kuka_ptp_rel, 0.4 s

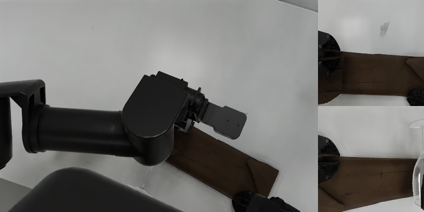R joints 38 -31 6 -106 30 2 50, 146 -201 21, 10 50 -86, 99 -17 2, 9. L joints -27 18 -76 -105 -45 69 -71, 284 -19 92, 0 -17 -99, -99 10 -2, 9. Camera 144 4 966, 17 6 -98, 31 -95 0

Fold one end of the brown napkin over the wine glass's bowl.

R: GRIP(0.0)
L: PTP_REL {A1 0.12, A2 -0.16, A3 -0.08, A4 0.20, A5 -0.30, A6 -0.12, A7 0.15}
L: GRIP(29.9)
